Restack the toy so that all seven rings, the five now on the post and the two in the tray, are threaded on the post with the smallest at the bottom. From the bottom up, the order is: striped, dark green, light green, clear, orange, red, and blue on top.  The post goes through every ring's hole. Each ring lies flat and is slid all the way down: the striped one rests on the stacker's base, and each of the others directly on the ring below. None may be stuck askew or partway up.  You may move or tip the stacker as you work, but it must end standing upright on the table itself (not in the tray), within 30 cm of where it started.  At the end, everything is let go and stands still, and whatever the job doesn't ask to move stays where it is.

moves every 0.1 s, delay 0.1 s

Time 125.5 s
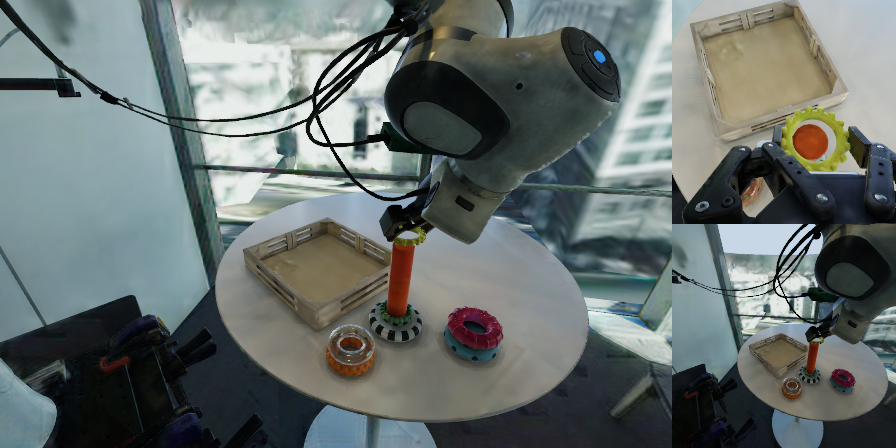C529 R530572375478576562594500534065e439464326

R501497503
R501497503
R500498502
R499499502
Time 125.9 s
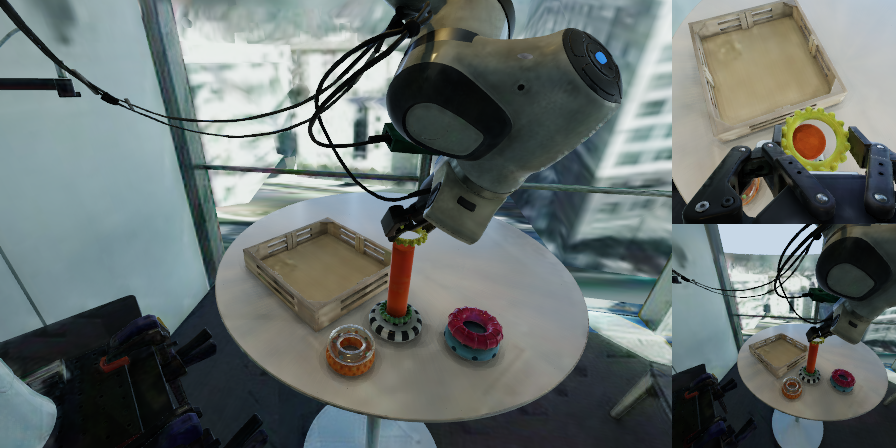C529 R531572375479576562594499534065e439465326

R499499502
R499499502
R499499502
R499499502
R499499502
R499499502
R498500501
hold
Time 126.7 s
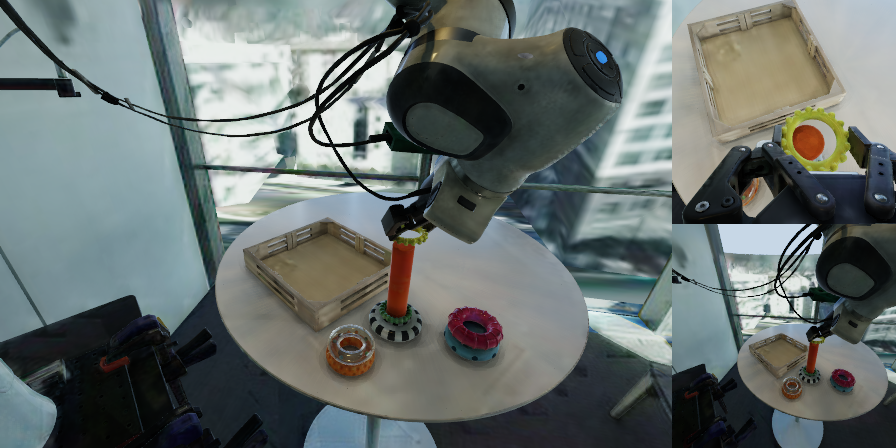C529 R531572376479575562594499533065e439465326

hold
R499506501
R499511502
R499516501
R500520501
R503528501
R506536502
